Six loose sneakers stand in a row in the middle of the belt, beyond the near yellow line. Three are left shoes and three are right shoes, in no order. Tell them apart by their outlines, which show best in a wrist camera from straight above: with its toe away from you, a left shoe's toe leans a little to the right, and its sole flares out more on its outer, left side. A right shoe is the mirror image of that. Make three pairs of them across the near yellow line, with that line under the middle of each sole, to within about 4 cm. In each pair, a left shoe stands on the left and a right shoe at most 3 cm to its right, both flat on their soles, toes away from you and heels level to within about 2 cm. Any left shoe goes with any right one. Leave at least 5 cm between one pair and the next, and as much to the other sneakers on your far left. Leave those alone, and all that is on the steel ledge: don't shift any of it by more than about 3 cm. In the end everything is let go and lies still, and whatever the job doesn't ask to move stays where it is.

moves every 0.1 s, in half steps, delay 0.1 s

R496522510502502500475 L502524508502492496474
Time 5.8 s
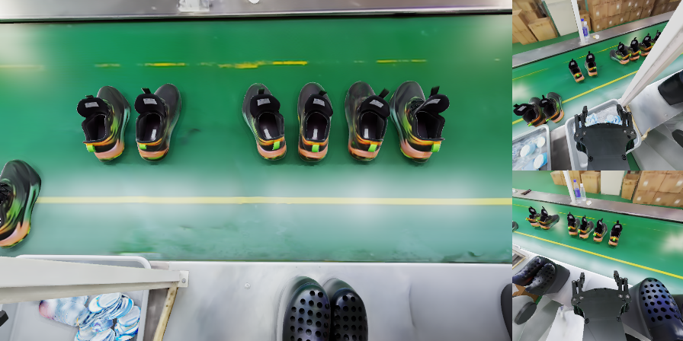C571 R607624239470558576593502536071e607632127 L394624240529558576593503463071e393629127

R491546522502506500475 L503548514504486492474
R478576537504508502483 L513580531507478484483
R474596551504510502500e472532489 L514600547509470480500e547560482
R467604563504510504500e480524495 L523604565507472476500e532550497
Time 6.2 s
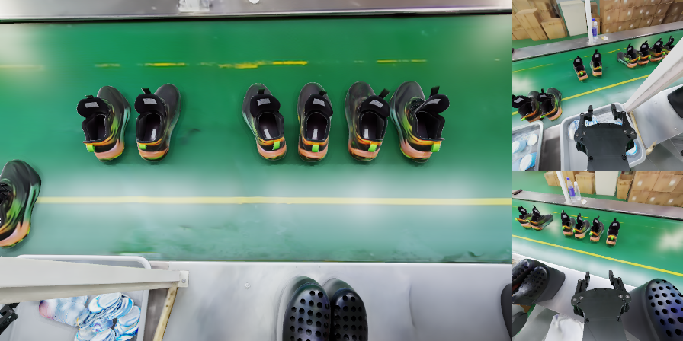C571 R606635245475556579595500530047e604639128 L394636246521553582597498477045e397638126

R469612567498512504500 L521608577503472476500
R466602579498512504500 L522590595503478480500
R466592589498512504500 L523576607503482480500
R467578601494510504500e550516582 L519560619501486484500e442518591
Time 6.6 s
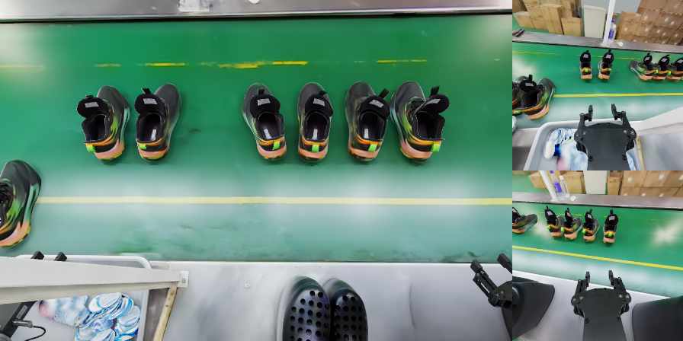C571 R601659263484557581598502518046e606645135 L396658266510548587598482498045e397648135

R475570609490512504500e565500605 L516552623497488486500e431500607
R483554617482510503500 L512538627492494490500
R484536625480510503500 L510528631490496492500
R496510636478508501500 L502514634486498495500
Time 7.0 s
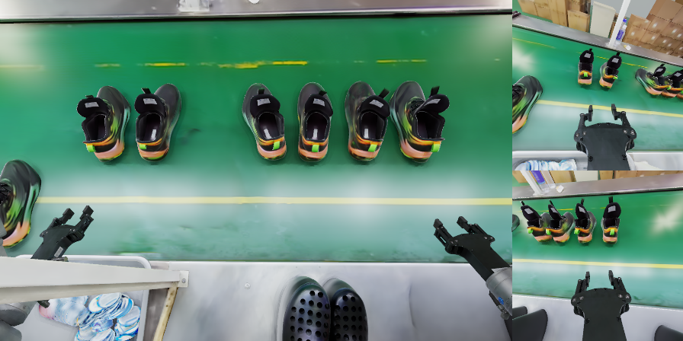C571 R597671282488564576599507509046e615645154 L399667288509550586596473506045e386648154

R500494636474506501500e540426684 L504506622484502497500
R512482587484504497500e523436615 L492492582492502502500
R514472599476502499500e481486649 L490490580490502504500
R515476571484502497500 L497494566488502501500
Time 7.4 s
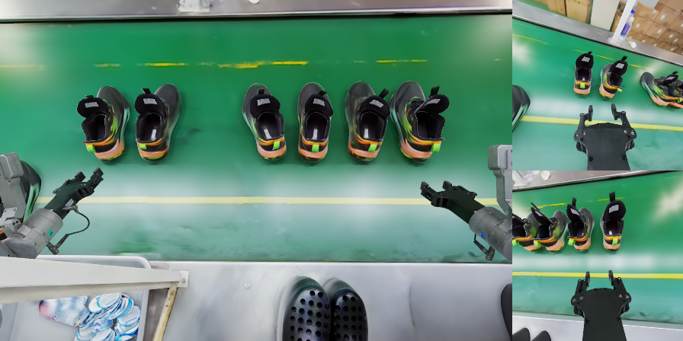C571 R599673303491578562600508504046e621635186 L398671310510561579596473509045e380640183

R494464598480500503500e468462637 L504480594484506501500
R499470612466496502500e469356661 L495484612466512506500
R514462629456492498500e427276691 L498474624454514508500
R527464613458492494500e394270683 L496472586455512510500
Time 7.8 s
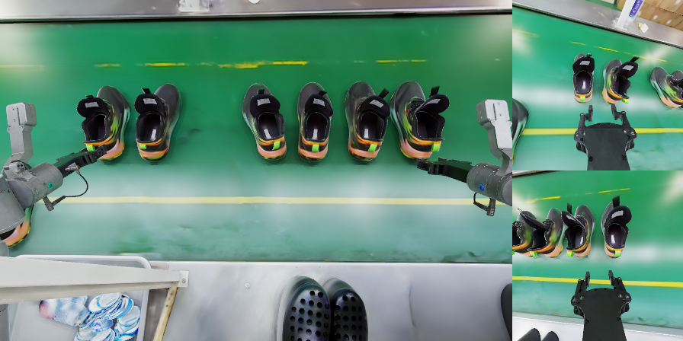C571 R591674318483586548599515508046e615628208 L399671329514577562597477507045e389637208

R553456605460494488500e352292681 L482476549457510516500e556306623
R584432586473500481500e372326638 L465480518461506518500e564322593
R603406571489506477500e398358593 L452478504465504520500e582346584
R594394554501510478500e434400549 L444468501477498519500e566392555
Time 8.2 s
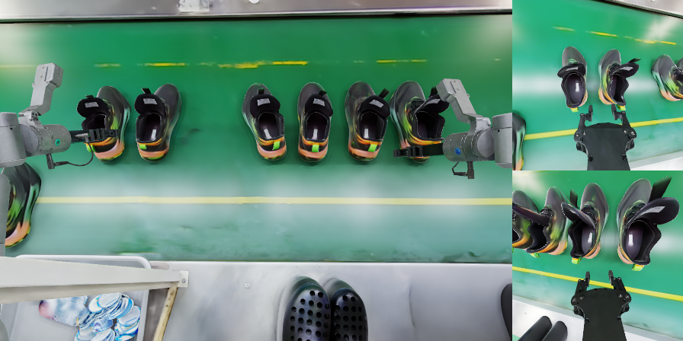C571 R588680325478593529597520511046e605612226 L403673334516588544598481503045e396618226

R559426531507506484500e471450517 L444460501489496516500e543432530
R518478509 L466468504500496510500
L492498500
hold
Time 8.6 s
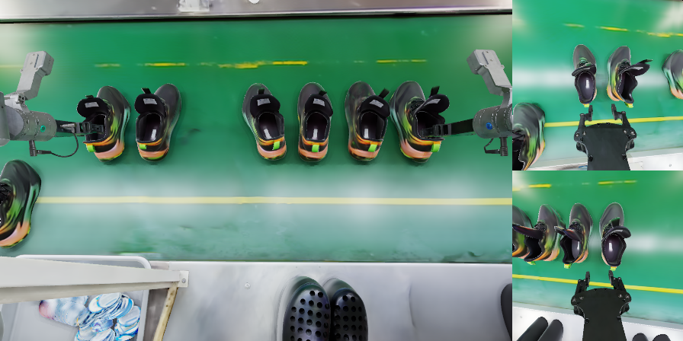C571 R598669331486594532599512508046e598601231 L395669334508592538599489505045e404606233

hold
hold
R501514516510502500500 L499518514508500500500
R501532532518502501500 L499534528516500501500
R498550534534504506500 L497550532532498499500
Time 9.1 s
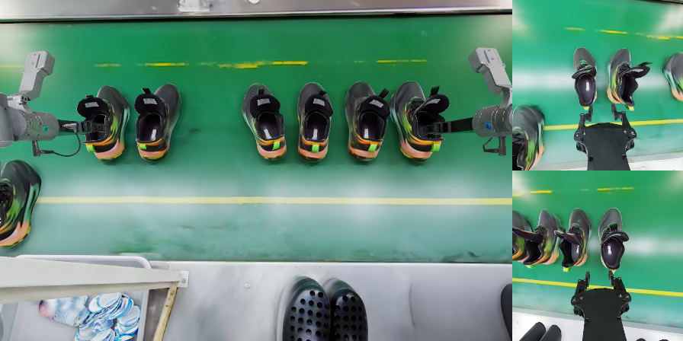C571 R599670334487592537599511508046e600603229 L395671337508590542599489505045e402608231

R498554538548504506500 L496552536546496500500
R500564534548506506500 L494566534544496500500
R496572538544504506500 L498574538538498500500
R496580534522502503500 L496578534520498501500
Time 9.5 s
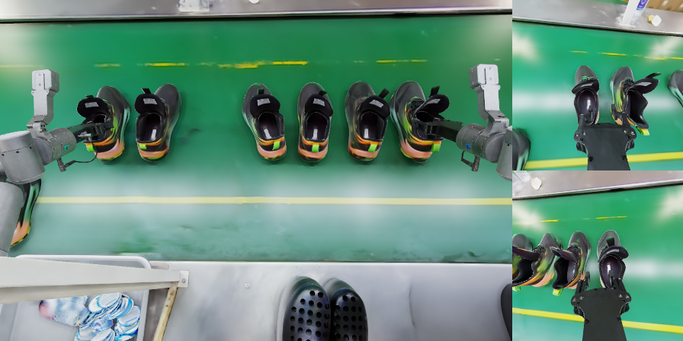C571 R599679344487573567599511508046e608612222 L394681346506573569599488504045e394617224

R499582530 L497574532
R497558530 L499552528
R501546520 L495538518
R504526508 L494518510
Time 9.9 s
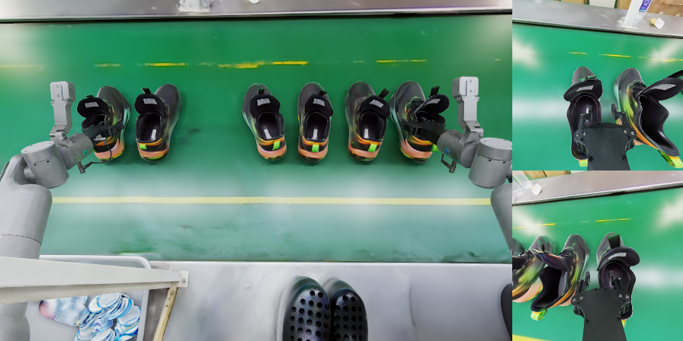C571 R599692351486569571599511508046e603620227 L394693352506569572599488503045e400625229

R500514500 L498508502
R502506498 L500502500
R502504498
R500504498
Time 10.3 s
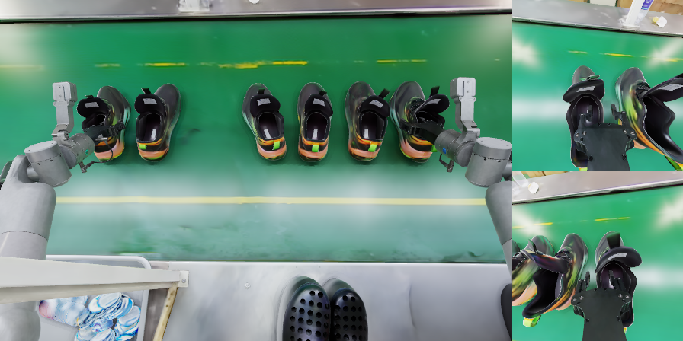C571 R599693352486569571599511508046e601621228 L393694353505569572599488504045e403626231

R500504498
R500504498
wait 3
R500502500500500500460 L500500500500500500460
R500502500500500500460 L500500500500500500460
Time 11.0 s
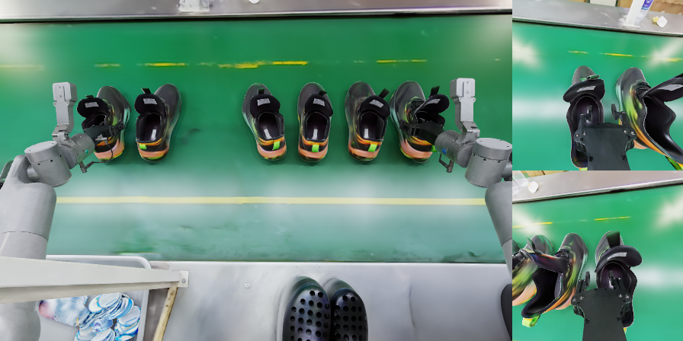C571 R599694351486569571599511508034e600622228 L393695353505569572599488504033e403626231

R500500500500500500467 L500500500500500500468
R500498500500500500487 L500500500500500500487
R502498500500500500493 L500498500500500500493
R502498500500500500494 L500498500500500500493
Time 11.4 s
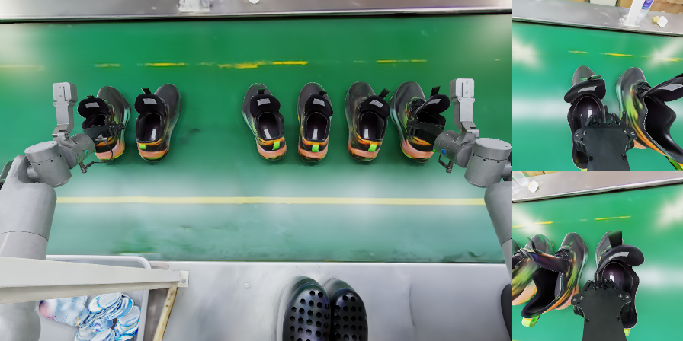C571 R599694351486569571599511508008e602621227 L393695353505569572599489504007e402626230

R500498500500500500494 L500500500500500500493
R499478486 L501480488
R499456472 L501458478
R493446430 L503446440
R483450393 L506446406502502498493
R474470369 L508466378500510498493
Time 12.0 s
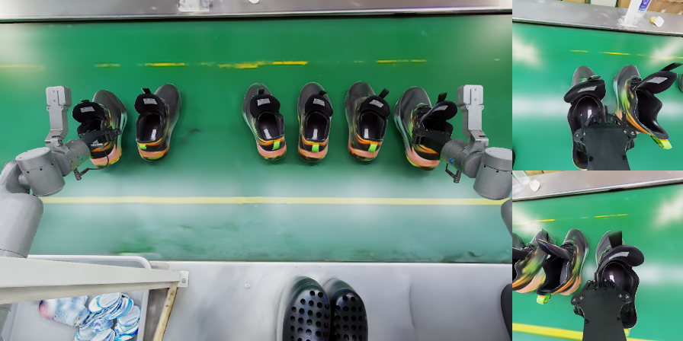C571 R599689340488570570599510507008e611617217 L394689344505570571599489504007e391622220

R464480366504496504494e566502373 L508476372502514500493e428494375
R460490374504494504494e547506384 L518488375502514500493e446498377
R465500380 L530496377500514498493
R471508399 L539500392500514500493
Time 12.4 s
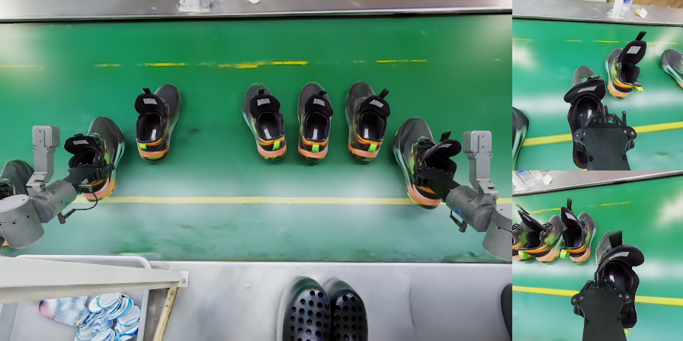C571 R593686313485569571599511509008e624615194 L397686318512570571599489495007e377619196

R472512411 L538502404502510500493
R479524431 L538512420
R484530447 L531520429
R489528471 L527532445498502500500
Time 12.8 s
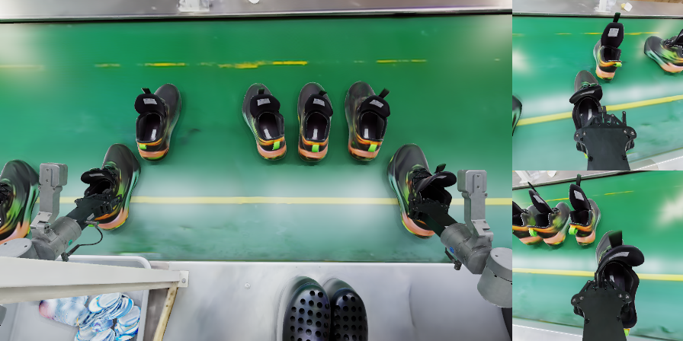C571 R589690297485569571599512510007e627613181 L405687300516569571599489489001e374615181

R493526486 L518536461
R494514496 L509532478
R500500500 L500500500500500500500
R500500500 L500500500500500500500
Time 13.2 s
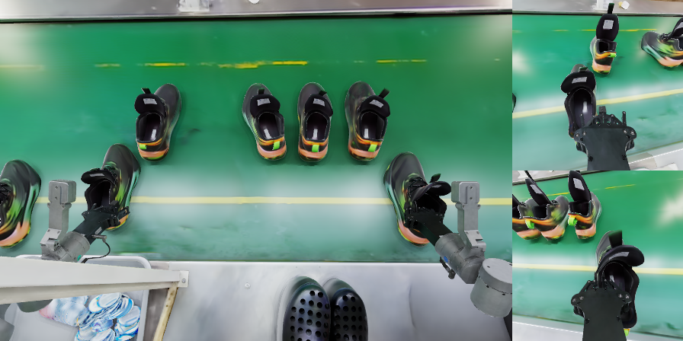C571 R588694294485569571599512510007e627613180 L407690295516568572599490488000e373615178

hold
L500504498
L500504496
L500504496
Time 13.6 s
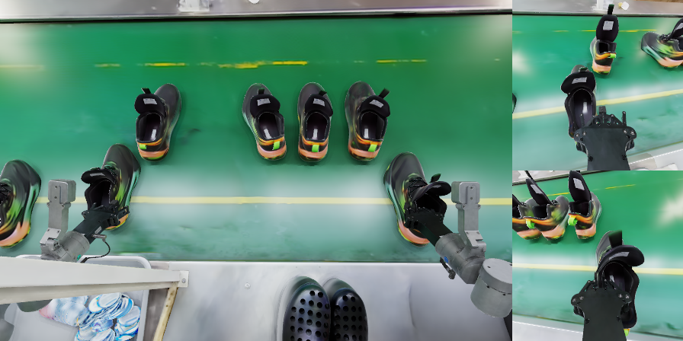C571 R588694294485569571599512510007e627613180 L407689295516567572599490488000e373614178

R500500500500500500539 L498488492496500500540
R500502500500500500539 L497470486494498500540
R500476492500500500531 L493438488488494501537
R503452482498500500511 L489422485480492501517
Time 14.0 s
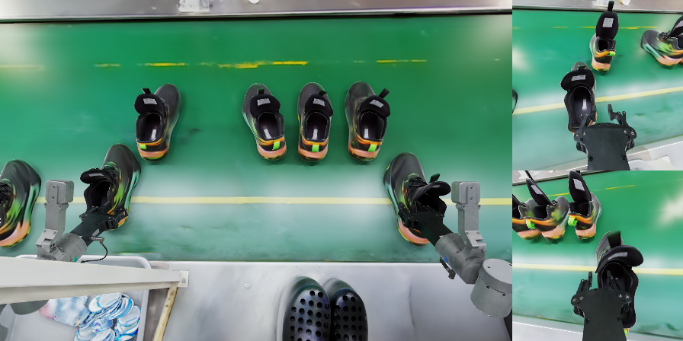C571 R588694293485569571599512510039e627612179 L407687292515572568599489490034e373614176

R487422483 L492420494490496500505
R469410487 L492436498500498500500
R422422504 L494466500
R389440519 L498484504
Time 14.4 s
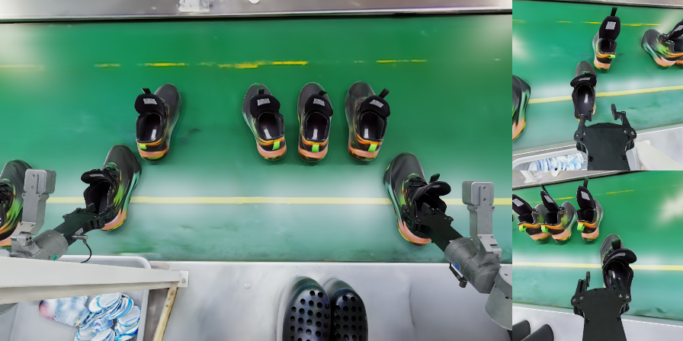C571 R585681290486570570599512508045e627611176 L406676289513577562599488494045e373612174

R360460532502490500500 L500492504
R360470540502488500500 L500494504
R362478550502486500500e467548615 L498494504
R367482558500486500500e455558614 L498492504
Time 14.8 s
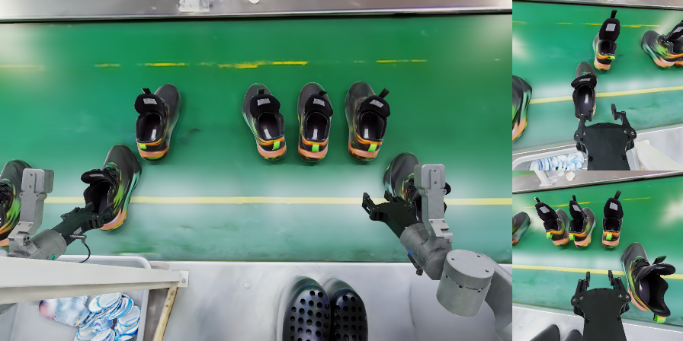C571 R559674297483570570599511513045e624615192 L406675289513577563599488494045e373612173

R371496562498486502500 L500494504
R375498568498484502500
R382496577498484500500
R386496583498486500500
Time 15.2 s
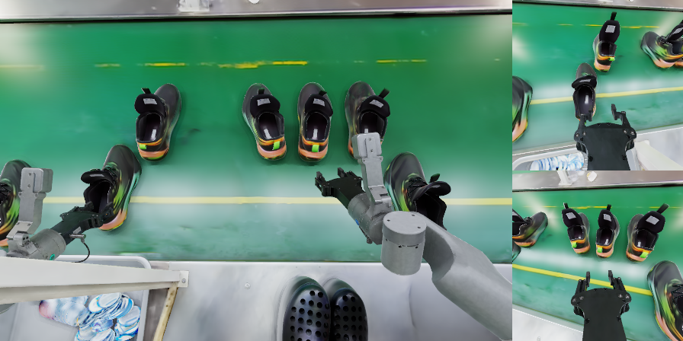C571 R534673310476571566597511523045e612624215 L406674289513577563599488494045e373612173

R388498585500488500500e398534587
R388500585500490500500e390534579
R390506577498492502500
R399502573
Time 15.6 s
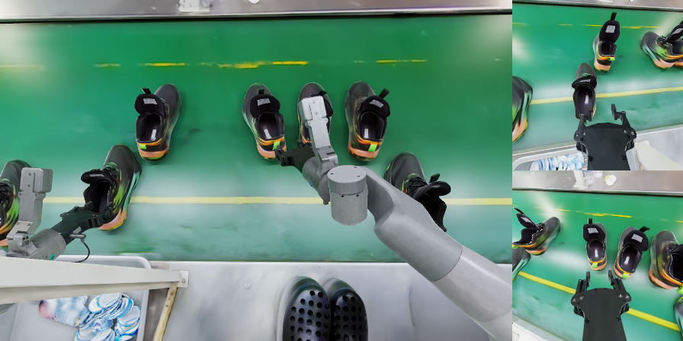C571 R511673327471571564595511530045e592629232 L406674289513577563599488494045e373612173

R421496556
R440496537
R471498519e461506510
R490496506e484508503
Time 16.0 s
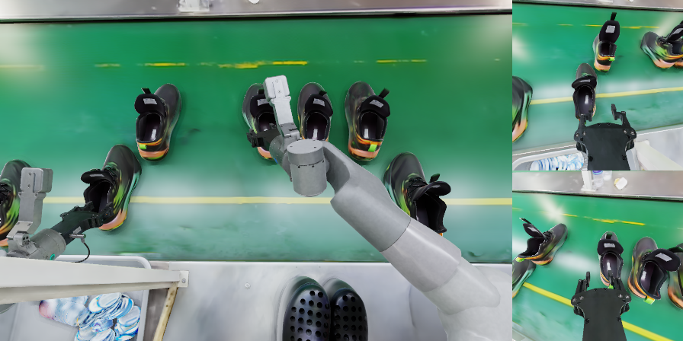C571 R497674337470571564594511532045e576628240 L406674289513576563599488494045e373612173

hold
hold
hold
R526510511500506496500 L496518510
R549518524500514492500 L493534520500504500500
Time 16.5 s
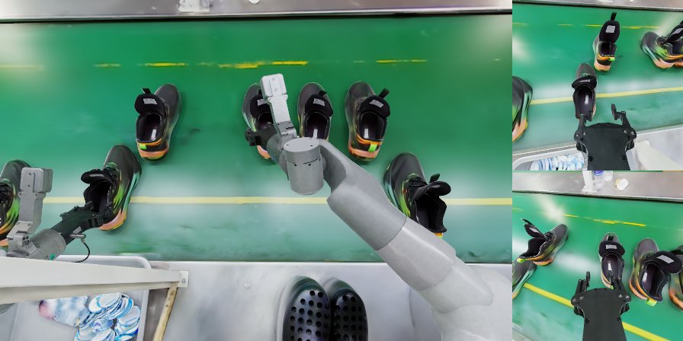C571 R498674338472571564595510531045e573629241 L405674291513576564599488494045e373613175

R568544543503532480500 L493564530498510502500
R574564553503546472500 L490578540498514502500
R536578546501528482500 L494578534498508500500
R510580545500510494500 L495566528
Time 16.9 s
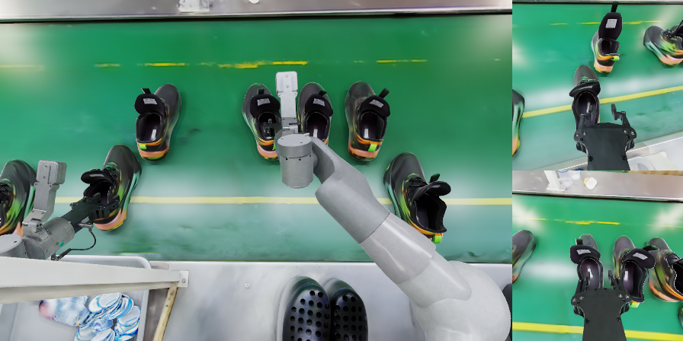C571 R510683347496572569600497509045e567631242 L404685298516576563599489487045e374615182

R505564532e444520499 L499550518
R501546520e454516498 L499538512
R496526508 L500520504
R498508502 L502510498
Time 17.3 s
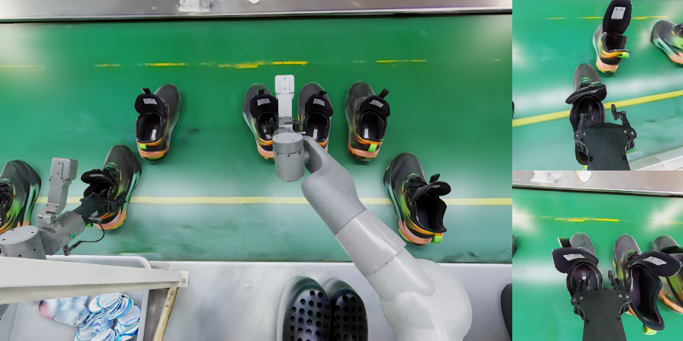C571 R511694354499572569600495506045e556634242 L403694302517576563599489487045e375618187

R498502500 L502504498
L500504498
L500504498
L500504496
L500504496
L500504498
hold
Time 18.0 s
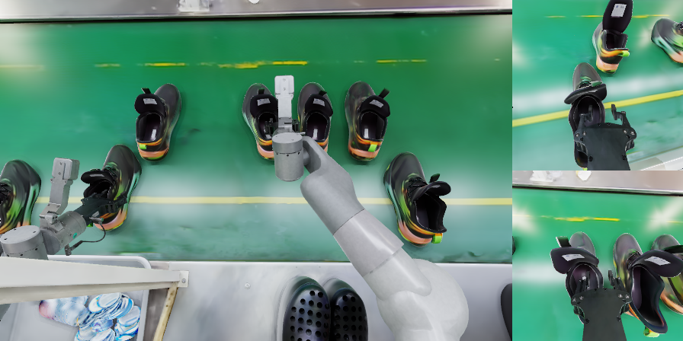C571 R511694354499572569600495506045e556634242 L403694302517576563599489487045e375618188

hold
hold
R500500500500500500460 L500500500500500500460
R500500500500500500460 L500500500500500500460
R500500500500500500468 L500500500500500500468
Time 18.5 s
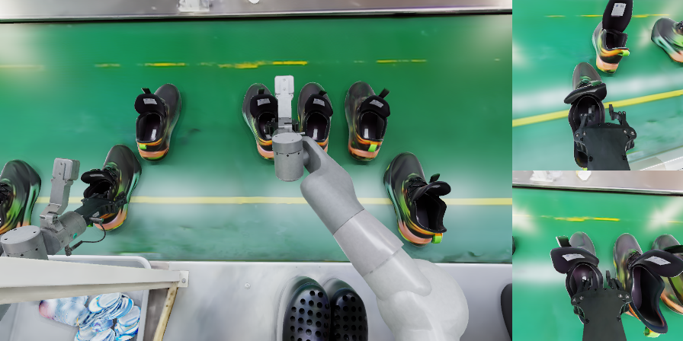C571 R511694354499572569600495506023e556634242 L403695302517576563599489487022e375618188

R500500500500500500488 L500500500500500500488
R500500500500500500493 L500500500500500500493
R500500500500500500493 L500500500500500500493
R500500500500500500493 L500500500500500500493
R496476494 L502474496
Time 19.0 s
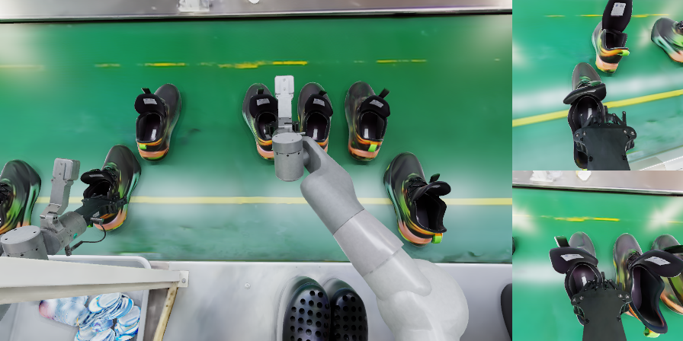C571 R511694354499572569600495506008e557634242 L403695302517576563599489487007e375618187

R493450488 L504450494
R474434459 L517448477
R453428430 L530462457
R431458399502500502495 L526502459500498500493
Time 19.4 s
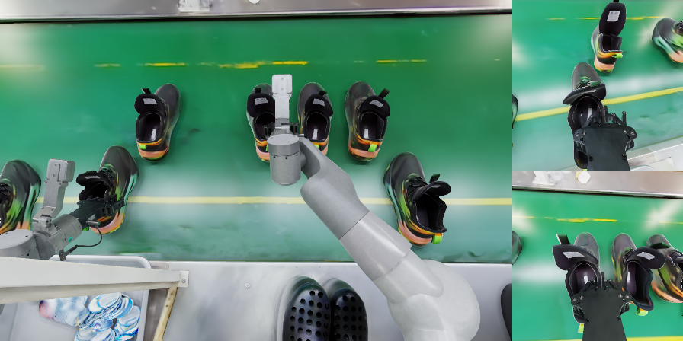C571 R508686347501573569600494505007e560634241 L405688297516577562599489487007e374616184

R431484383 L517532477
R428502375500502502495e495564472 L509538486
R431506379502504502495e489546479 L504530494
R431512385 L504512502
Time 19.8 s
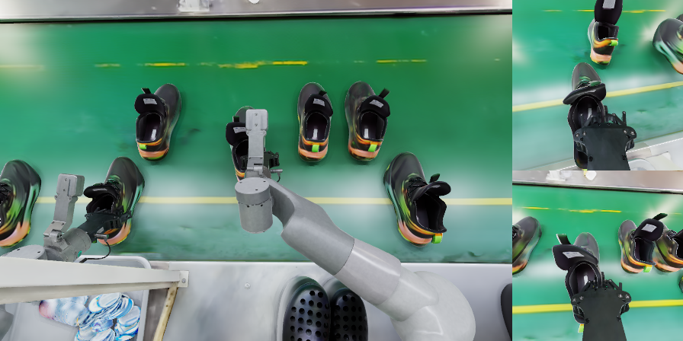C571 R496684324504572569600494501006e562640239 L408694292516577562599489488007e374615181

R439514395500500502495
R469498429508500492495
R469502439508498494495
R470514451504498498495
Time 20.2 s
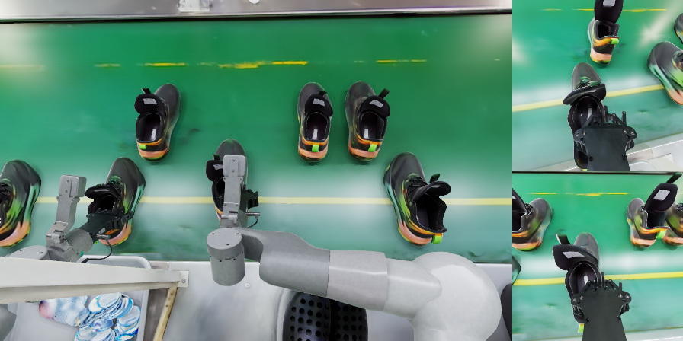C571 R484689303503573568600496499006e560626244 L408695292516577562599489488007e374616181

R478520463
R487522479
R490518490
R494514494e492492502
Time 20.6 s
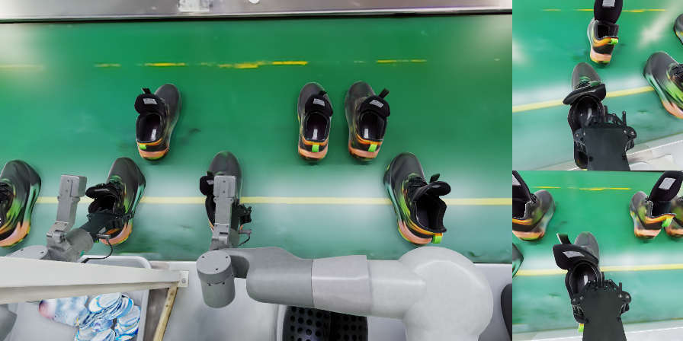C571 R481693296504572570600495499007e555622245 L408695292516577562599489488007e374616181

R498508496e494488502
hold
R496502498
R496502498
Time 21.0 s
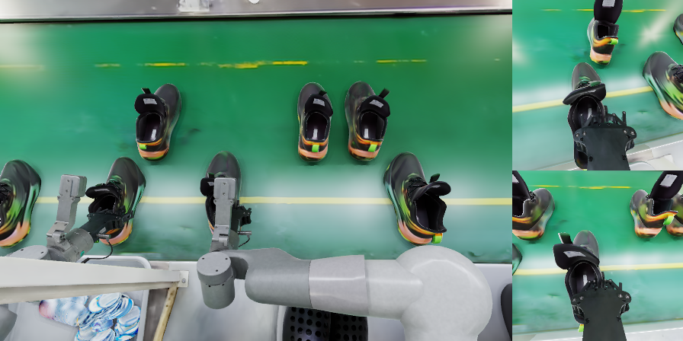C571 R481694296504572569600495499007e554621245 L409695292516577562599489488007e374616181

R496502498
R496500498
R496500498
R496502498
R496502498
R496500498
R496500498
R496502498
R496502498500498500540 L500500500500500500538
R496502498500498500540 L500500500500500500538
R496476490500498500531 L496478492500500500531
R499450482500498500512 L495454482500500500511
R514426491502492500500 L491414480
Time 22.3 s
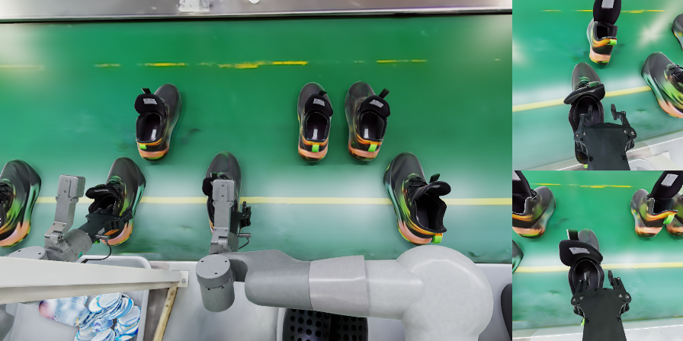C571 R480692294503573569600495500044e555619245 L409692291516577562599489488044e373615180

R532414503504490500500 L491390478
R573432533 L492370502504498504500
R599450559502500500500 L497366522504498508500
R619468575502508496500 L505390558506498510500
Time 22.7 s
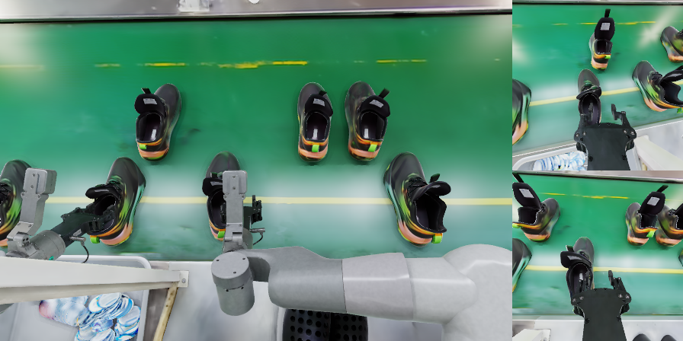C571 R490679296500572569600495506045e566610244 L407670289514578561599490489044e373612175

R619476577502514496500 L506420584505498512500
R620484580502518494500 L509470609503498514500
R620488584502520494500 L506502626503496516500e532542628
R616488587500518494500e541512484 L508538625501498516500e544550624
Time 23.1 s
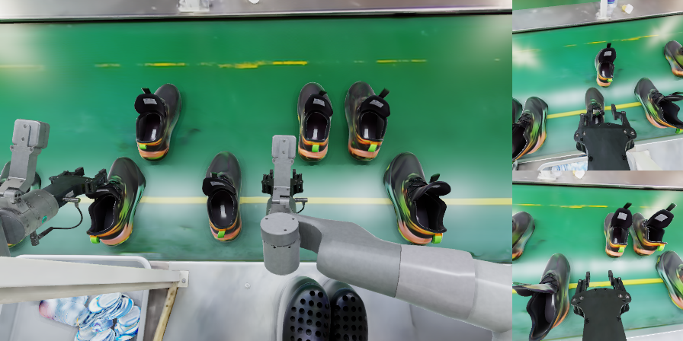C571 R513676311508572569600492497045e580606241 L407657307505576565600501491044e376615191

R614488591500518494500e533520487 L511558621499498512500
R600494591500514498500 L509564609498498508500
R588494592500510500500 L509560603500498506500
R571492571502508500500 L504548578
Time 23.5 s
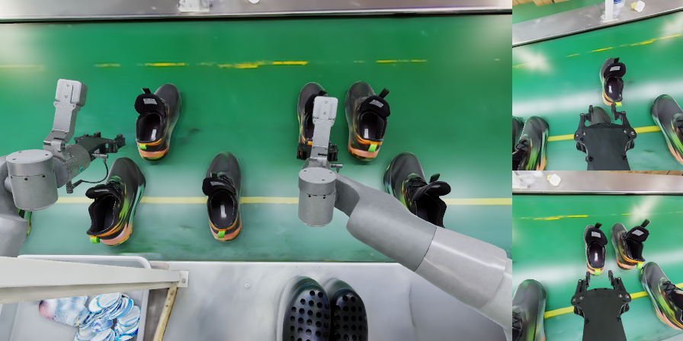C571 R536674332517572568599489487045e586608239 L409669334497575566599511493044e387622215

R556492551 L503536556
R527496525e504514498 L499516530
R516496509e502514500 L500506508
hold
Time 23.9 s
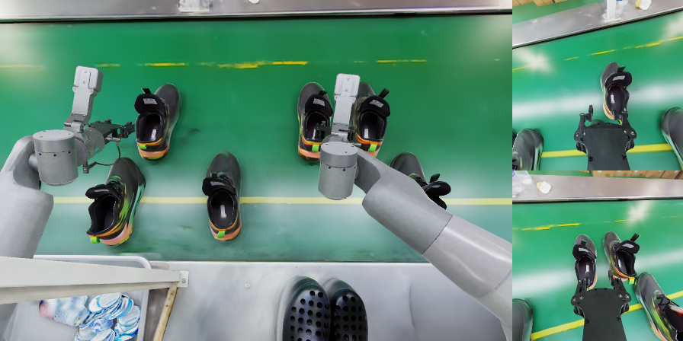C571 R542673339519571568598489485045e586609238 L409673342496576565599511493044e393623222

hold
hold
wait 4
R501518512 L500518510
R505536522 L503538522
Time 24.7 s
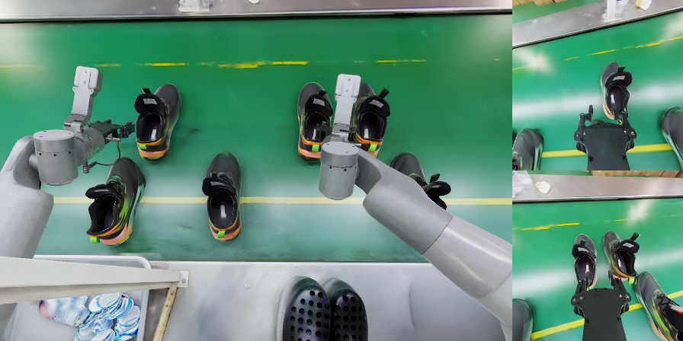C571 R542674339518571568598489485045e585611239 L409674343496575566599511493044e395624224

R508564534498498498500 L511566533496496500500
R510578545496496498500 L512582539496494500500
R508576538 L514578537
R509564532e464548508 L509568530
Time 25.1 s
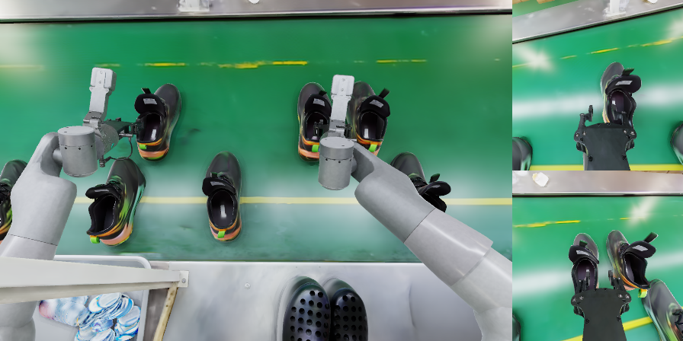C571 R543685346517572568599489487045e580616241 L410685349494576565599511496044e401627229

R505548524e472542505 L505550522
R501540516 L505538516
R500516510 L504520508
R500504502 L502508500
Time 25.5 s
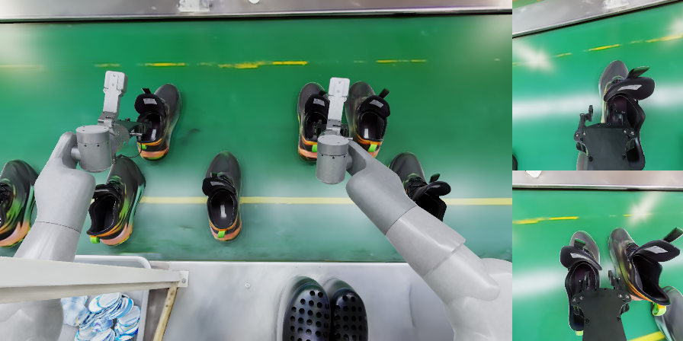C571 R544694351517572567598488487045e575622242 L411694354494576565599511496044e409629234

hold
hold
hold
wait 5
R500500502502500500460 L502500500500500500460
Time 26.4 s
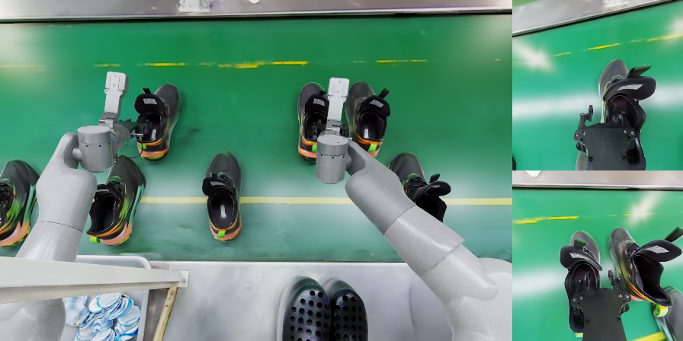C571 R544694351518572567598488487045e574622242 L411695354494576564599511496044e409629234

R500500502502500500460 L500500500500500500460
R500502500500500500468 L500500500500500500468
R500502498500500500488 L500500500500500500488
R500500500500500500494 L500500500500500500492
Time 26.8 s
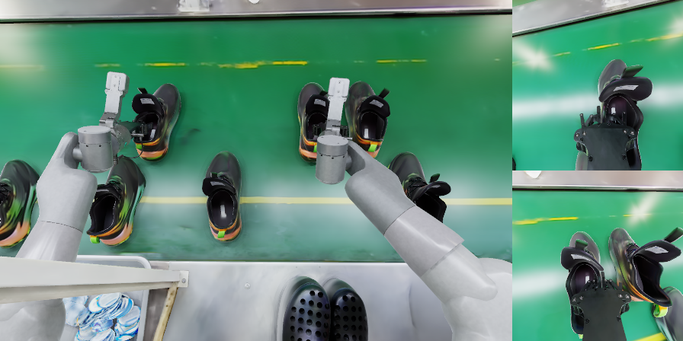C571 R544694351518571568598488487008e574622242 L412695354494576564599511496008e409629234

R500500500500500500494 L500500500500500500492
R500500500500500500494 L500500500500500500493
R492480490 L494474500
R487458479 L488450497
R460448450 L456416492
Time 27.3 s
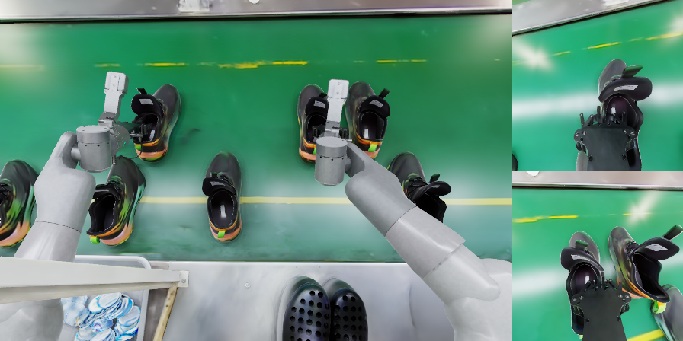C571 R543692348518572567598487487007e577622241 L410692353494577563599511495008e406627233

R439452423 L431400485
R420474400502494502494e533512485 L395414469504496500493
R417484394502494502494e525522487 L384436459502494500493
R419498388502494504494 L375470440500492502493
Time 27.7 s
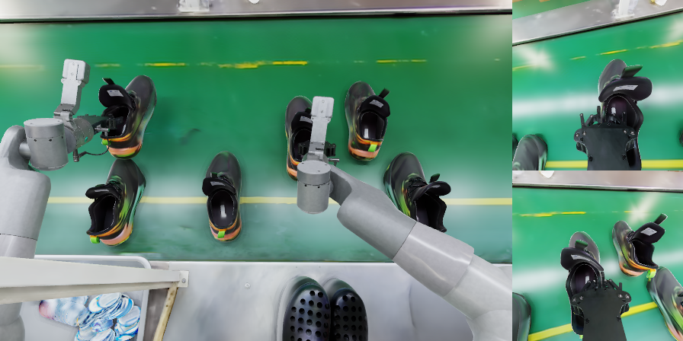C571 R532687332518571568598487487007e582621240 L395677348494577564599511496008e398622227

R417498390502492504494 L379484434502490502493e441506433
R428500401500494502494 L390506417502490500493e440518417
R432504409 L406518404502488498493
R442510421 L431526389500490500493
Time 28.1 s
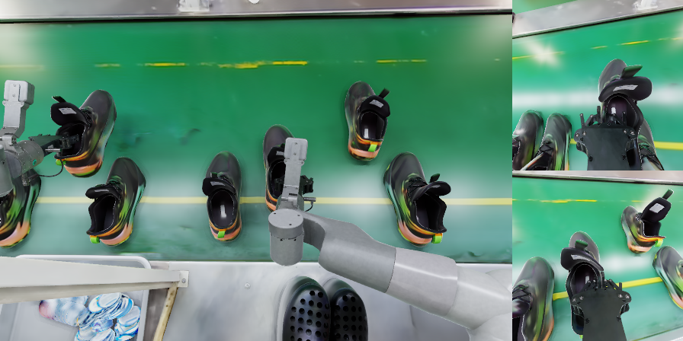C571 R517688310515572568599489490007e581623239 L372676333489576563599512503008e385622212

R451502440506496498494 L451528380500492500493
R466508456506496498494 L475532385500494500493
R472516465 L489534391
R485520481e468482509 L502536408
